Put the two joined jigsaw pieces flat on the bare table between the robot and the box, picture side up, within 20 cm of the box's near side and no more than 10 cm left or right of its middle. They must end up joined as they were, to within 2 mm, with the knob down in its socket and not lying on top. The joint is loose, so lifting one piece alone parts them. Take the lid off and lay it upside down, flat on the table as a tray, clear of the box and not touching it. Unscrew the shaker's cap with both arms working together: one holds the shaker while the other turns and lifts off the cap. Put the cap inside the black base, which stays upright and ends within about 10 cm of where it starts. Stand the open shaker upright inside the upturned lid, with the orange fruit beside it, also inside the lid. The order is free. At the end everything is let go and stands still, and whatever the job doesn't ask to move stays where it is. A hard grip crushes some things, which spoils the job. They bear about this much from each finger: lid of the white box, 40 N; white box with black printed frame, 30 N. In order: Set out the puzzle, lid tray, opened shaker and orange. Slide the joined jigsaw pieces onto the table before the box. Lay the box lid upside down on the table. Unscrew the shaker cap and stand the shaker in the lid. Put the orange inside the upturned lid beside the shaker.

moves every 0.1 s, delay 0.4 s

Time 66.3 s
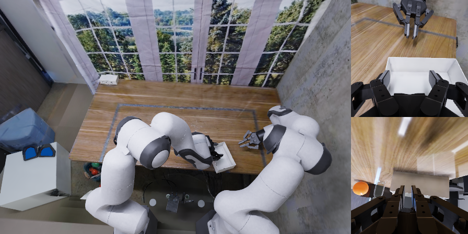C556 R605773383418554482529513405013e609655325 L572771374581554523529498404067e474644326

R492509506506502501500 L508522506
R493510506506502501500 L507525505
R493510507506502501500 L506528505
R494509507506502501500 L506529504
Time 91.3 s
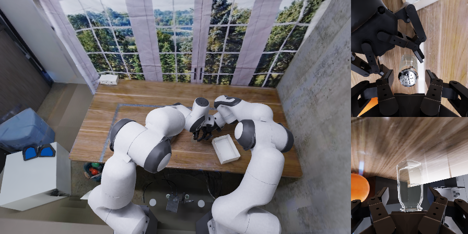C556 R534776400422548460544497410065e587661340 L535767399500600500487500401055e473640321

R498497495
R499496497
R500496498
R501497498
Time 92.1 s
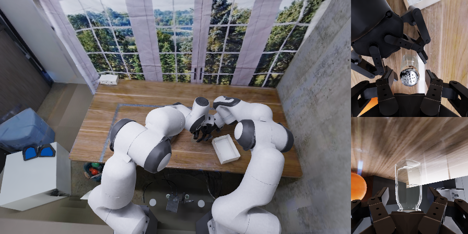C556 R533776399422549460545499411065e586660340 L535766399500600500488500401055e473640321

R501498499
R501498499
hold
hold
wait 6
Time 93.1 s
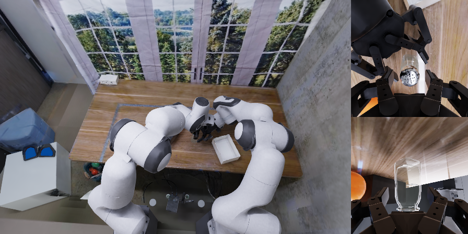C556 R533776398422549460545499411065e586660340 L535766399500600500488500401055e473640321

R501501500500500500460
R501501500500500500460
R501501500500500500460
R500501500500500500460
R501500500500500500460
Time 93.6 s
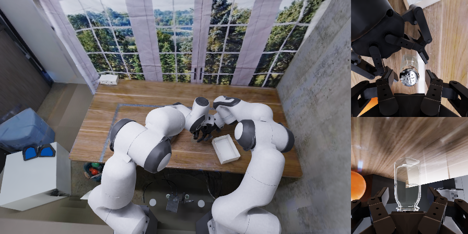C556 R533776398422549460545499411064e586659339 L535766399500600500488500401055e473640321

R500501499500500500460
R500501499500500500460
hold
hold
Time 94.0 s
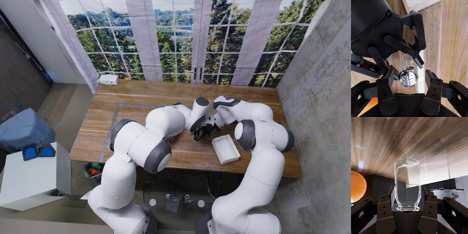C556 R533776398422549461545500411043e586659339 L535766399500600499488499401055e473640321

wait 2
L499500501501501500460
L499500501501501500460
L499500501501501500460
L501500500501501500460
L502500500501501500468
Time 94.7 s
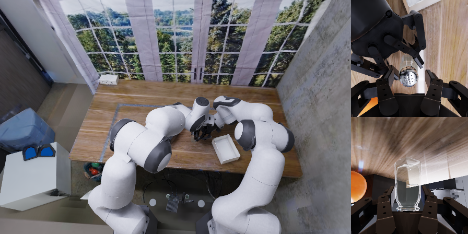C556 R533776398422549461545500411043e586659339 L535766399500600499488499401053e473640321

L501500500501501500469
L501500500501501500469
L501500500501501500469
hold
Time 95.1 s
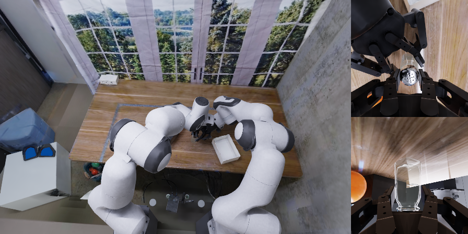C556 R533776398422549461545500411043e586659339 L535766399500600499488499401031e473640321

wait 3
L501500500501492500490
L501500500501483499490
L501500500501465499490
L501500500501451499490
L501500500501440499490
L501500500500434499490
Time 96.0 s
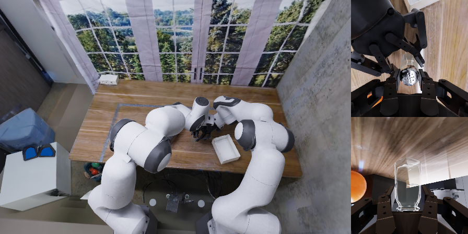C556 R533776398422549461545500411043e586659339 L535766399500600500490499400031e474640321

L501500500500430499490
L501500500500429499490
L501501500500428499490
L501501500500428499490e506500496
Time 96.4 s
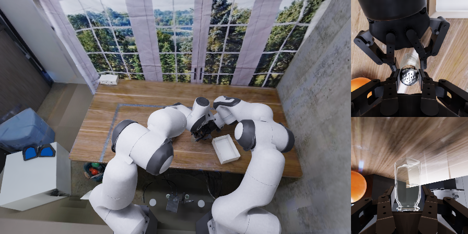C556 R533776398422549461545500411043e586659339 L535766399499600500536501407031e475640319

L501501500500428499490e505501497
L501502500500427499490
L501503500500428499490
L501505500500429499490
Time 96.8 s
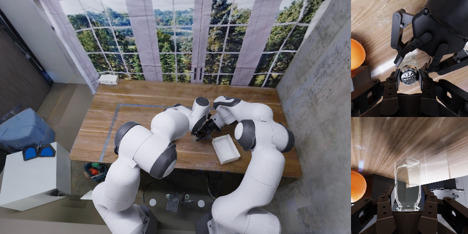C556 R533776398422549461545500411043e586659339 L535766399499600500588501452031e478640317

L501506500499435499490
L501507500499440499490
L501508500499449500490
L501508500499455500490
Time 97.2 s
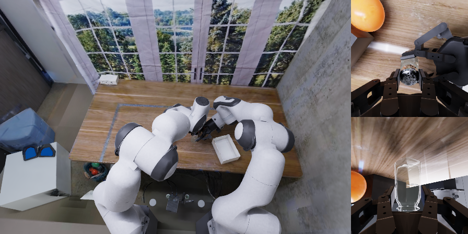C556 R533776398422549461545500411043e586659339 L535765399499600501598501522031e479640315

L501508500499465500490
L501507500499472500490
L501499500499482500490
L501492500499489500490
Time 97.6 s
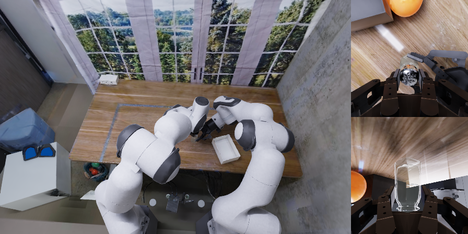C556 R533776398422549461545500411043e586659339 L535764398500600501570500572031e481640313

L501492499499493500490
L501487499499495500490
L501485500499496500490
L501484500499496500490
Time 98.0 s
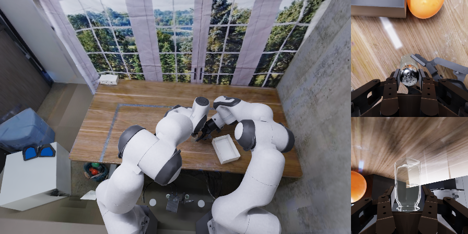C556 R533776398422549461545500411043e586659339 L535764398499600501551499586031e482640312

L501485500499497500490
L500488498498497501490
L499490496498497501490
L498491496498497502490
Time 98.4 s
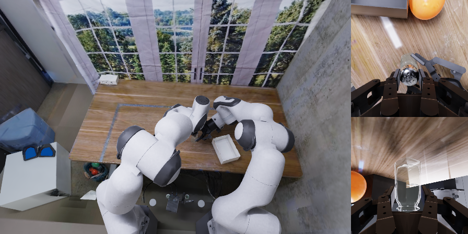C556 R533776398422549461545500411043e586659339 L535761399500600501548499588031e481639311

L498491496498498502490
L498493496498498502490
L498496496498498502490
L498498496498497502490
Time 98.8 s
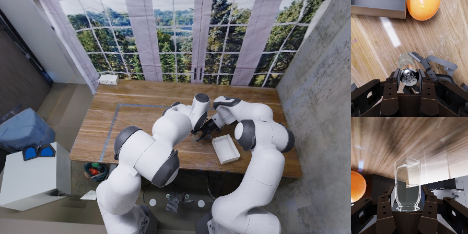C556 R533776398422549461545500411043e586659339 L536758399501600502548498588031e480638311

L498500496498497502490
L498500496498497502490
L498500496498498502490
L498500497498498502490
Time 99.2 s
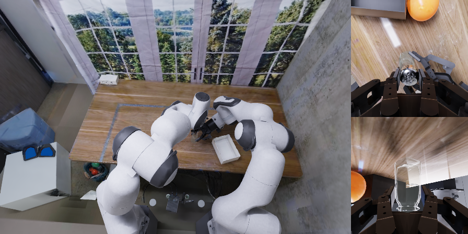C556 R533776398422549461545500411043e586659339 L536756399501600502548498588031e479637310

L498500497498498502490
L498500497498498502490
L499500497498498502490
L499500497498498502490
L499500498
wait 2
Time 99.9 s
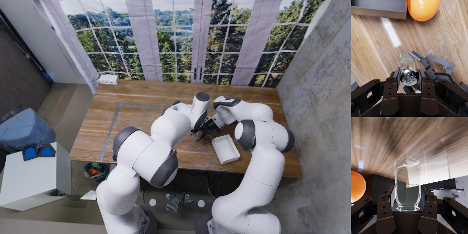C556 R533776398422549461545500411043e586659339 L536756399501600502548498588031e479637310

hold
hold
hold
hold
hold
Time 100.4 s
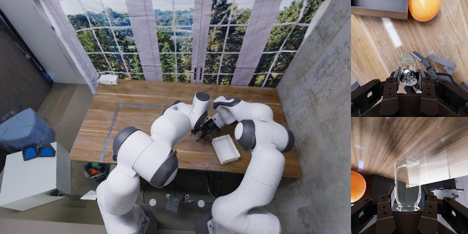C556 R533776398422549461545500411043e586659339 L535756399500600501547499588031e479637310

hold
hold
hold
L495493498
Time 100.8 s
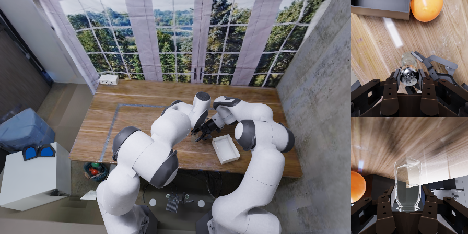C556 R533776398422549461545500411043e586659339 L535756398499600500546500589031e479637310

L490486495
R500490501 L483473491
R500480501 L477462485
R505467498500498500490 L473463483500501498490
R509453496500497500490 L470468481499502497490
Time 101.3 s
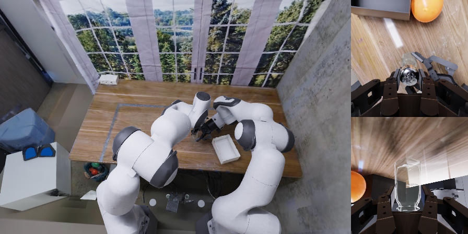C556 R533776398422549461545500411043e586659339 L535755398499600500546501589031e478637310

R509450498 L475479482499503497490
R518447494500496499490 L475492485499506498490
R525448489500494498490 L474502489499509498490
R527452487500494498490 L474507492499511498490
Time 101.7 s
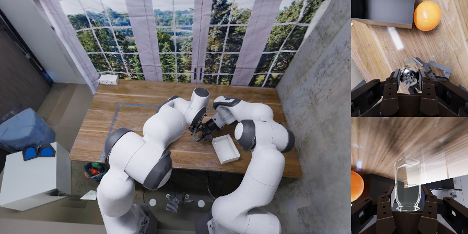C556 R533775397423549459547500412043e586658339 L529746398497600501546501589031e473633307

R531455485500493499490 L469512497500513498490
R534458482501492499490 L465515501500516497490
R536459480501490500490 L463517504501517497490
R538463479502489501490 L461518505501518497490
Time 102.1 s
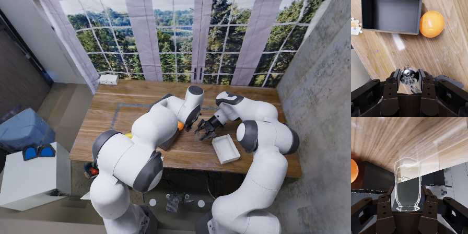C556 R537766395426550455552500415043e586654335 L523743396498600500548501588031e467630304

R539466478502488501490 L461519505501519496490
R540469479502487501490 L461520504501520496490
R541473479501487502490 L464520504501519496490
R541476479501486503490 L467519504501517496490
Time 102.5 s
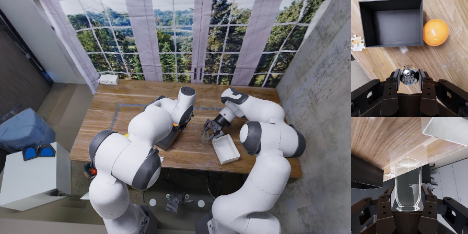C556 R549757388434552446562498421043e587649330 L512747398496600499560503580031e465630305

R539479482500487503490 L471518504501516496490
R537484484500488504490 L475517504501514496490
R533487486500489504490 L479517504501513496490
R529490489500491504490 L483516503501511496490
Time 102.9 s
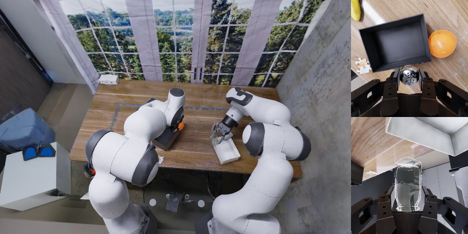C556 R562753380443553437572497431043e588647328 L500753400496600499573504568031e463630307

R520490495500494504490 L490513502502508497490
R516491498500495504490 L493511502502506497490
R513492499499495504490 L495509502502505497490
R513493499499496504490 L495508501501505497490
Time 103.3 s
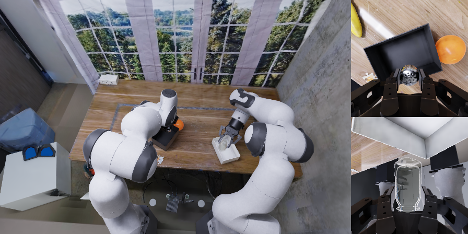C556 R573753373451552430581497441043e590647327 L491756402497600499581503558031e462630308

R511493501499497503490 L494508501501504497490
R510493502500498503490 L495508501501504497490
R510492503500498503490 L497507501501503497490
R509491503500498504490 L499506501502503497490
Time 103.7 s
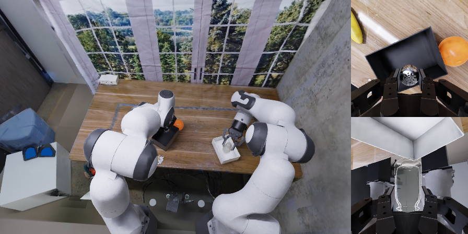C556 R579753369455551426585497447043e591647327 L489758402497600499584503554031e462630309

R509491503500498504490 L500506500502502497490
R508491504499498504490 L500505500502502497490
R506490505499499503490 L500506500501502497490
R503490507 L500505500501502497490
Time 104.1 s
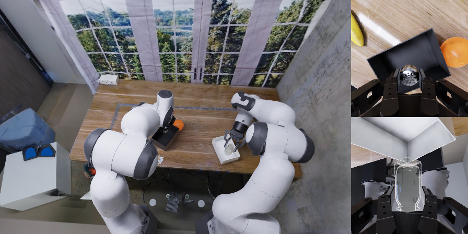C556 R582755367458550425586497450043e591648328 L487759403497600499585504553031e462631309

R502489508 L500505500501502497490
R501489508 L500505500501502497490
R501488508 L500505500501502497490
R501488508 L500505500501501497490
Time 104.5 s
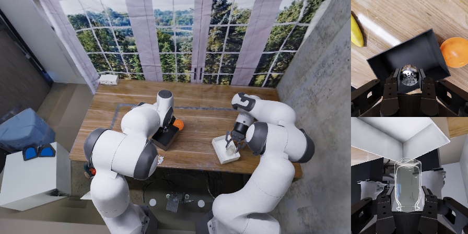C556 R584755366460550423588497452043e592648328 L487759403497600499585504552031e462631309

R501488507 L500505500501501497490
R501489507 L500505500501501497490
R501489507 L500505500502501497490
R501489507500501503490 L500505500502501497490
R501489507500501503490 L500505499501502497490
R501489507500501503490 L500504499501502497490
R501489507 L500504500
R501488507 L500503500
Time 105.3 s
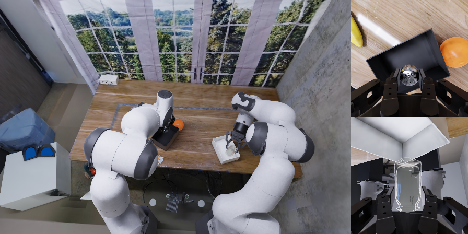C556 R584755366460549423588497452043e592648328 L487759403497600499585503552031e462631309

R500490507 L501503499
R499493506 L501503499
R498496504 L501503499
R497496503 L501503499
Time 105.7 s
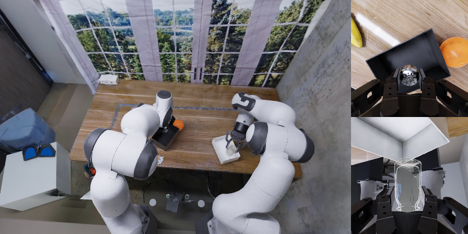C556 R584755367460549423588498452043e592648328 L487759403498600499586502552031e462631309

R497497503 L501503499
R497498503 L501503499
R497498503 L501502499
R497498502
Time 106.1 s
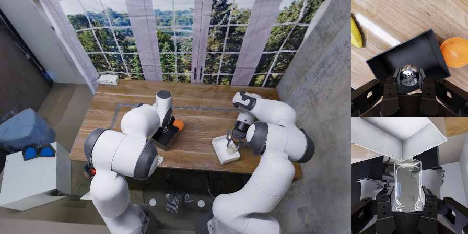C556 R585753367459549423588498453043e592649328 L487759403498600499586502552031e462631309

R497498502
R497498502
R496498502
R496498502
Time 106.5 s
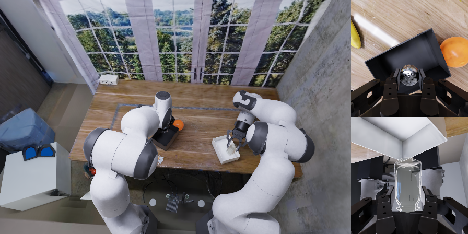C556 R585753368459549423588499453043e592649328 L487760403499600500586501551031e462631310

R496498502
R497498502
R495506502 L500505499
R494515502 L499511498
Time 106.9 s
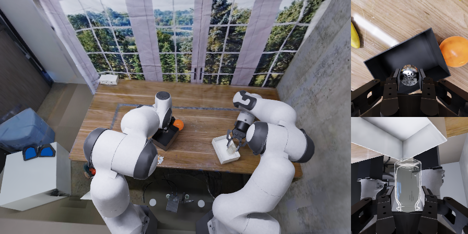C556 R585753368459549423588499453043e592649328 L487760403500600500586500551031e462631310

R494525502 L499522498
R494534503 L499531498
R494538503 L499539500
R495539504 L499544501
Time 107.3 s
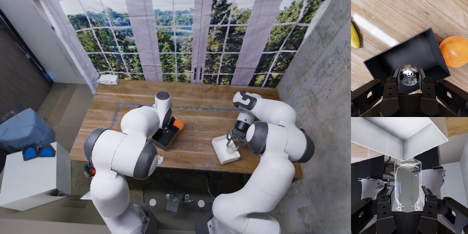C556 R584753368459548423588499452043e592649329 L487761403500600500586500551031e462631310

R496535504 L499544502
R497532504 L499541503
R498526504502499499490 L499533504
R499522504503498498490 L500526505
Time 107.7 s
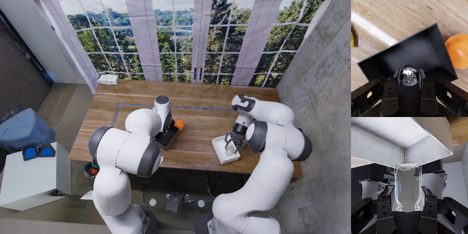C556 R584761367457547423587499451043e594653332 L487768402501600500586499551031e465633313

R500518504503498498490 L501519506
R500516504502498498490 L502514507
R501515504502498498490 L503512507
R501516503502498498490 L503511508
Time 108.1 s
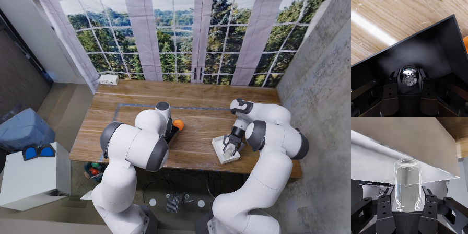C556 R583770367456546423587500451043e595657335 L487780401500600500586500551031e470637318

R501513503502498498490 L503509508
R501510502502498497490 L502506507
R502507502502498497490 L502504507
R502506503502497497490 L503503507
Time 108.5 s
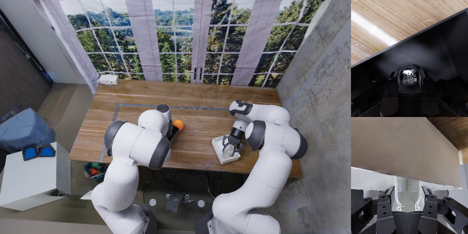C556 R582773368456546423587501450043e596659336 L486784400500600500586500551031e472639321

R502504503502497497514 L503502507500500501519
R502502502502498497513 L503502507500500501519
R502502502502498497513 L503502507500500501519
R502502501502498497507 L502503506500500501512
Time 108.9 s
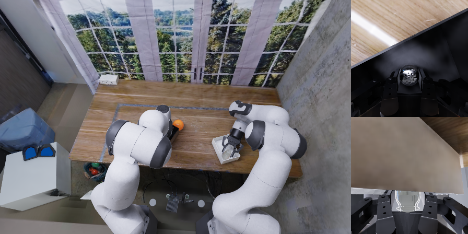C556 R582775368455546423587501450043e596660337 L486785400500600500586500551031e472640322

R504497506502498497500 L502493506
R507492510502498497500 L502483505
R509487514501498497500 L501468504
R510483514501498498500 L501455501
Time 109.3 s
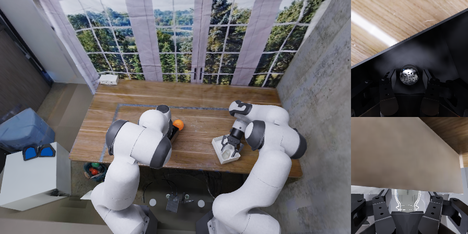C556 R582775368456547423587501450056e596660337 L486785401500600500586500551049e472640321

R509485512501498498500 L501452498
R511477514500498497500 L501445496
R512468517500498497500 L501443494498499501500
R517464517501498497500 L504448497498505501500
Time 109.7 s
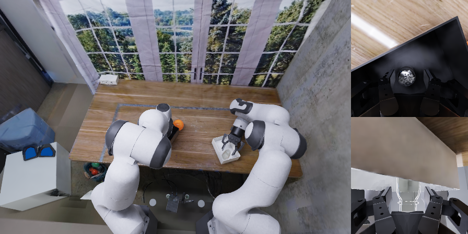C556 R584772371456547424587501450056e596660337 L487782403500600502586499550050e472639320

R522464517502498496500 L507454501498511501500
R531472509505499494500 L510467505498517501508
R540480502507499492500 L512478509498522502508
R547487495509499492500 L511488510498522503510
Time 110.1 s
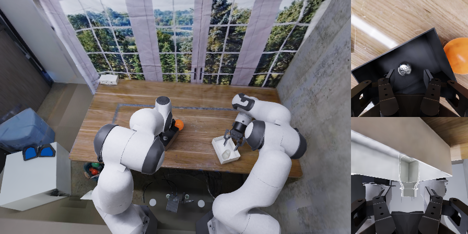C556 R586765376456547424587502451056e596660337 L488768404501600502587499549050e466634314

R551491491511499492500 L511494511498521503500
R550495490512499492500 L509498511498519503500
R549497488512498491500 L508501512498519503500
R548497486512498491500 L507502513498518503500
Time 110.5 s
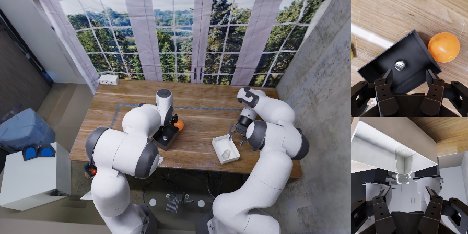C556 R594757380457551426587501451056e597658335 L491758407502600502594497534058e463631311

R547497486513498491500 L508502514498518503500
R547496486513498491500 L509503514498518503508
R548496485513498491500 L509504514498518502508
R546495485513497491500 L509504514498517502506
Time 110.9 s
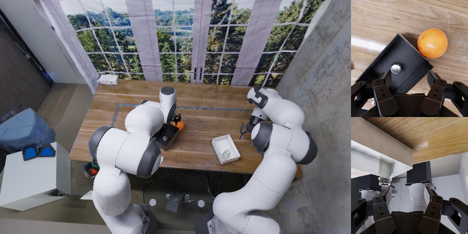C556 R608755379459559431587501450056e599655331 L494757409502600502598498517062e464632312

R546495486512497491500 L510505515498519502500
R545496486512497491500 L512506516498520502500
R535496488510498492500 L510506514498517502500
R531497489509498493500 L511508515498517501508
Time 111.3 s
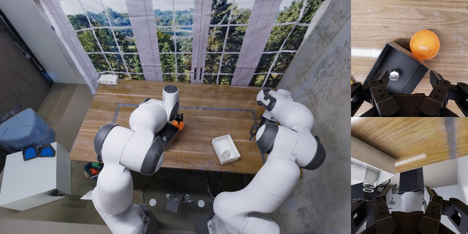C556 R624755376464570439587501450056e601650325 L498757413501600502600499497070e467634315

R527497490508498493500 L511509514497518501508
R522498492507497494500 L510508513497516501505
R517498492506497494500 L510509513498515501504
R513498493505497495500 L509509512498514501500
